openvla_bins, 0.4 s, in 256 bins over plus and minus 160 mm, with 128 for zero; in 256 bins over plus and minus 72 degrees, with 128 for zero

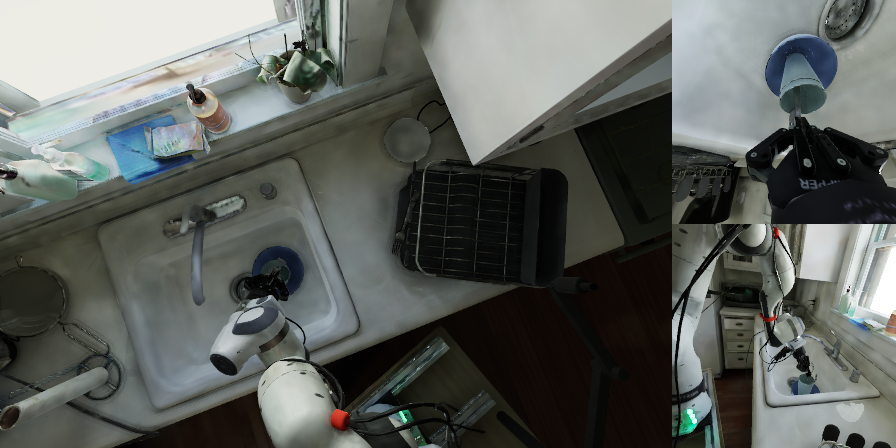R -176 147 1137, 20 -46 87, -95 -30 6, 8. Camera 1151, 0 -11 -99

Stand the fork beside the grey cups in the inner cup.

127 132 143 128 128 128 11
